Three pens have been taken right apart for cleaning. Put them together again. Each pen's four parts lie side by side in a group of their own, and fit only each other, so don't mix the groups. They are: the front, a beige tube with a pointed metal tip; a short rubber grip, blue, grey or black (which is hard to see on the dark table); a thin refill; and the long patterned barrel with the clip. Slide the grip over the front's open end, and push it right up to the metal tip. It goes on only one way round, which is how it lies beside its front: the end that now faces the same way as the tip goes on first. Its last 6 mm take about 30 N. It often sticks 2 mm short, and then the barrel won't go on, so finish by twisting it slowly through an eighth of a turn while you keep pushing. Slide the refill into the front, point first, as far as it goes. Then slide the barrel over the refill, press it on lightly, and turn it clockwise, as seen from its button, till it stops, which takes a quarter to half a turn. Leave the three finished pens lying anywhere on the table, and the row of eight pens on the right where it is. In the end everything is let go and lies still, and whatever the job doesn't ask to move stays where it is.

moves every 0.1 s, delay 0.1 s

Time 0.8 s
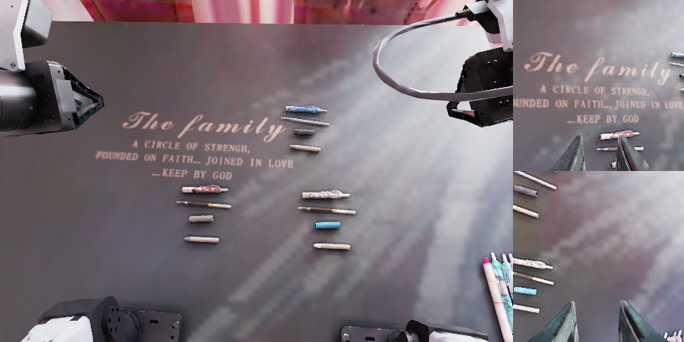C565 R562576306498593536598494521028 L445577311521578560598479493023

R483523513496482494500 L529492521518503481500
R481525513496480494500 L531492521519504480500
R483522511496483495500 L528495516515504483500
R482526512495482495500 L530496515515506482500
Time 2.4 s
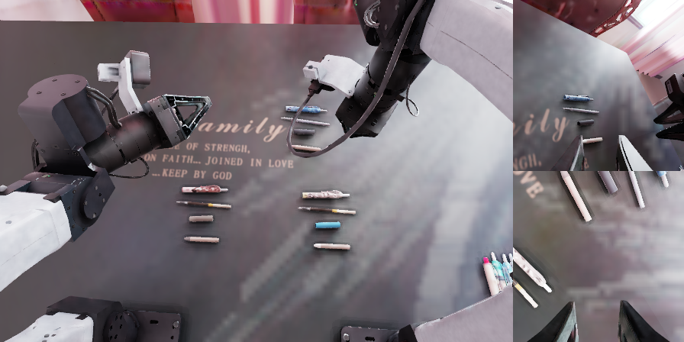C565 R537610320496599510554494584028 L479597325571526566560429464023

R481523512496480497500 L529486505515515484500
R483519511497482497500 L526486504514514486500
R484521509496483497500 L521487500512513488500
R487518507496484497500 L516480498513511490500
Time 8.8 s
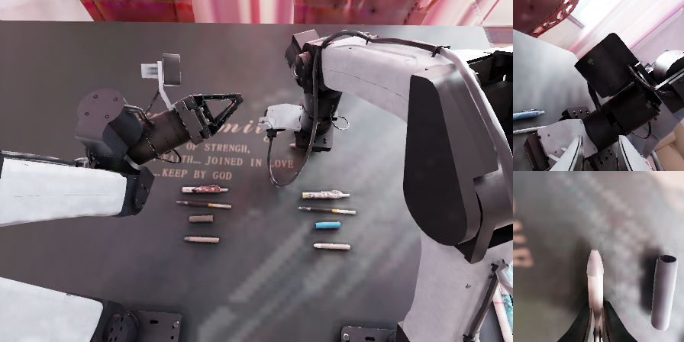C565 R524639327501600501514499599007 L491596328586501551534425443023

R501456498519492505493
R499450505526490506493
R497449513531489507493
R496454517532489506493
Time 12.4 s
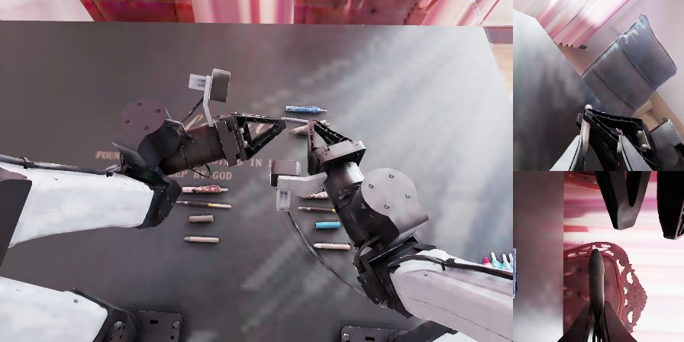C565 R520602318468508594497400507007 L508596315595501532522425438023

R500482503506501502493
R499488502503500501493
R499495501
hold
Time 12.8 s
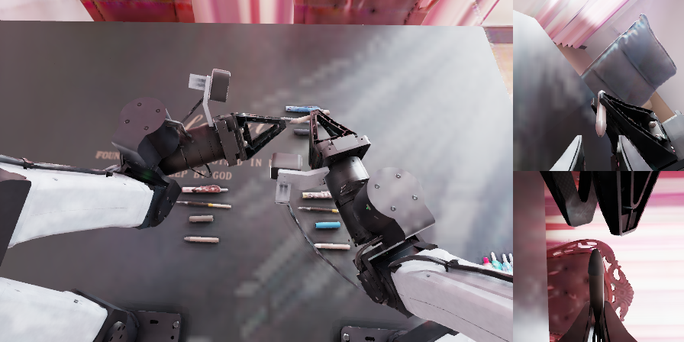C565 R520596319469501595499400500007 L508596315595501532522425438023

R500506501
R500507500
R500507500
R500506500
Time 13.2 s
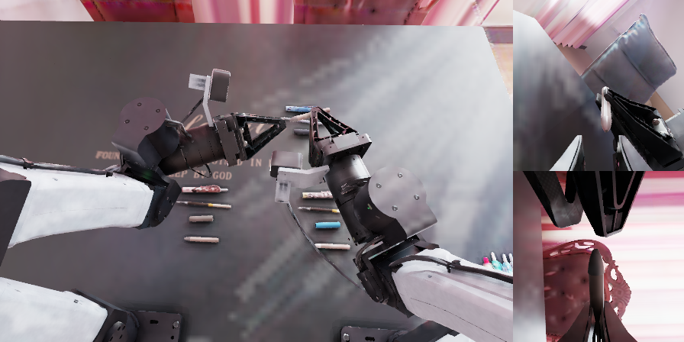C565 R520596319469500595499400500007 L508596315595501532522425438023

R500505500
R500503500
hold
hold
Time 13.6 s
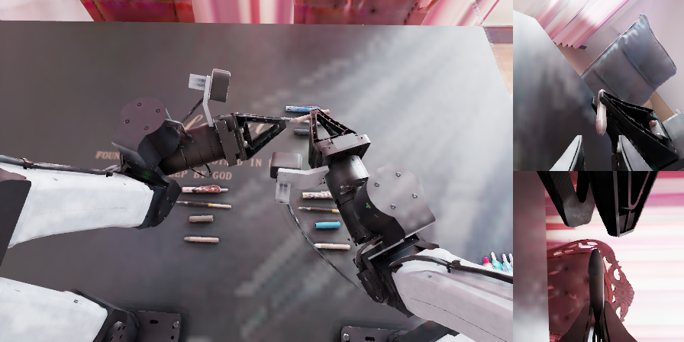C565 R520597319469502595499400502007 L508596315595501532522425438023

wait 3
R497498501500498501493
R494497502500496501493
R491497501500496501493
R489498499500497501493
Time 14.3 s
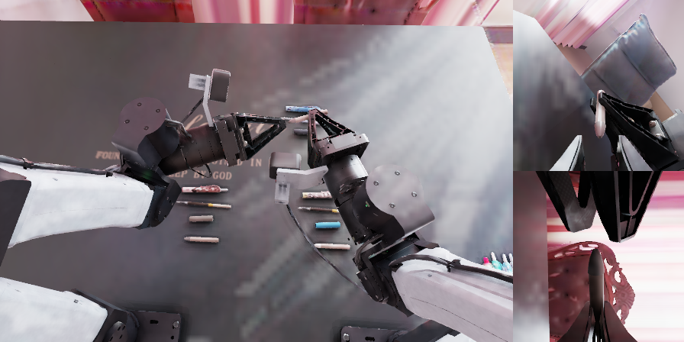C565 R519597319467502595499400502007 L508596315595501532522425438023

R490501498
R490502497
R492501498
R495500499
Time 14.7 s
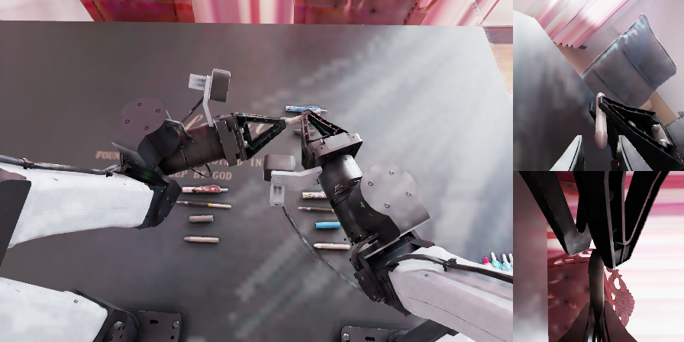C565 R516596318464502593499400502007 L508596315595501532521425438023

R498500501
hold
hold
hold
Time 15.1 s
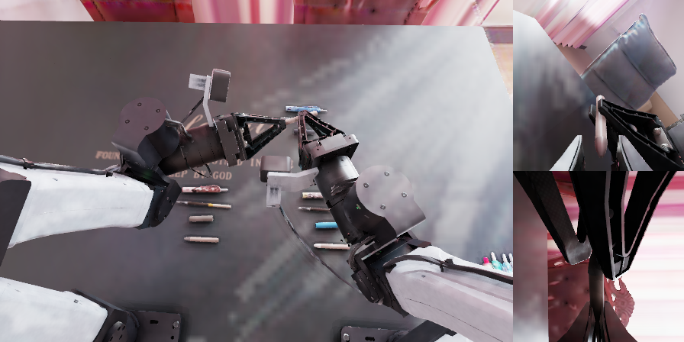C565 R515596318465502593498400502007 L508596315595501532521425438023

hold
hold
hold
hold
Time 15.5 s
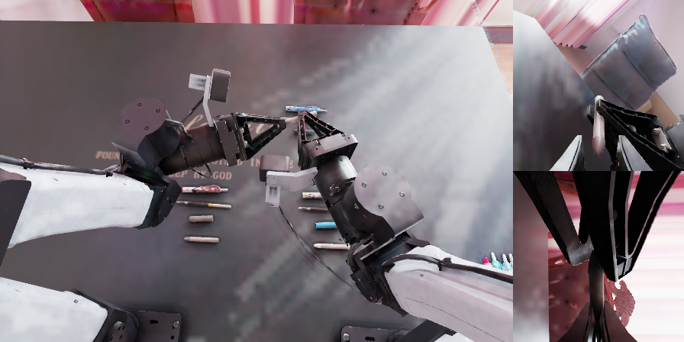C565 R515597318465503594498400502007 L508596315595501532521425438023

hold
L500500500500500500477
L500500500500500500477
L500500500500500500491
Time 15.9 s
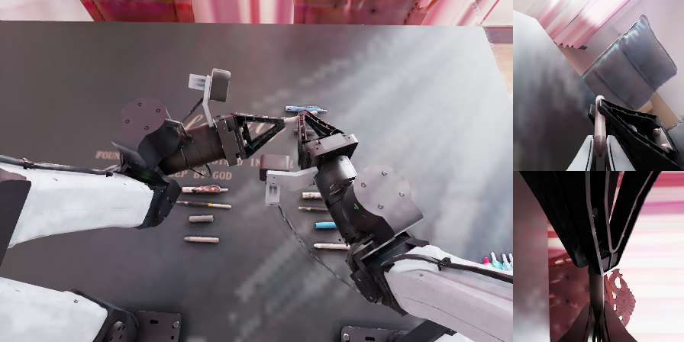C565 R515597318466502594499400502007 L508596315595501532522425438009

L500500500500501500492
L500500499500501500492
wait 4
R500499500500500500516
R500499500500500500516
R500499500500500500514
hold
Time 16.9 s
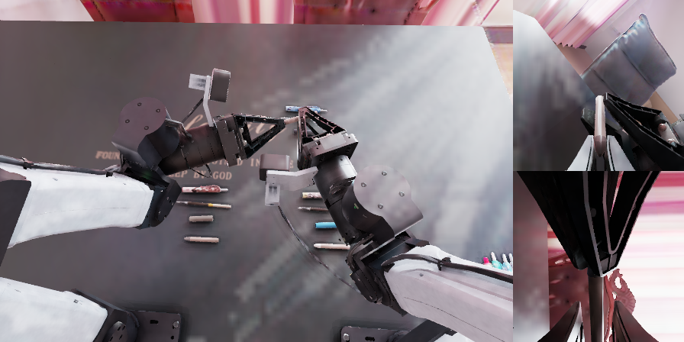C565 R515597318466502594499400502021 L508596315595501531521425438009

hold
hold
R503500491
R506500482
R508503481496500498500 L490500506500496500492
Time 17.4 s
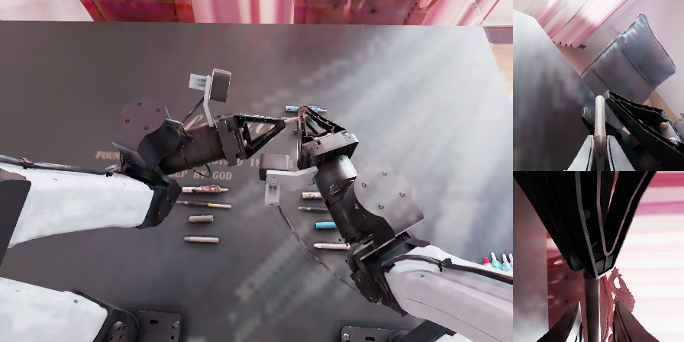C565 R515595317465501594500400501022 L508596315595501531521425437009

R510511483491501496500 L481501512500492500492
R508516492485501495500 L469501519500488500492
R507526497479502493500 L461502522500486501492
R506530502477502492500 L461503519499486501492
